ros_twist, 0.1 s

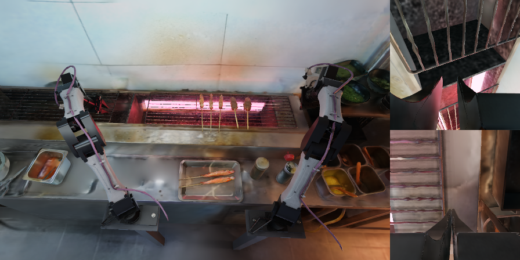R 499 -457 293, 54 -2 -84, 0 -100 2, 0. L 449 491 277, 42 -1 -91, 91 -1 42, 19. Camera -176 30 1063, 56 2 -83, 4 -100 0

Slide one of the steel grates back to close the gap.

right_twist: {linear: {x: 0.019, y: -0.004, z: -0.011}, angular: {x: 0.00, y: 0.00, z: 0.00}}
right_gripper: {position: 0.000}
left_twist: {linear: {x: 0.022, y: 0.008, z: -0.019}, angular: {x: 0.00, y: 0.00, z: 0.00}}
left_gripper: {position: 0.019}
